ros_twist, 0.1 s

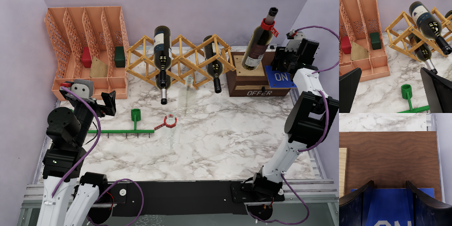R 529 -450 150, 85 -1 -53, -1 -100 0, 46. L 249 256 339, 98 -20 0, -20 -98 0, 86. Camera -170 42 941, 49 -1 -87, -1 -100 0

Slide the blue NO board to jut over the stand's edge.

right_twist: {linear: {x: 0.035, y: -0.007, z: 0.136}, angular: {x: -0.09, y: -0.23, z: 0.01}}
right_gripper: {position: 0.046}
left_twist: {linear: {x: 0.000, y: 0.000, z: 0.000}, angular: {x: 0.00, y: 0.00, z: 0.00}}
left_gripper: {position: 0.086}
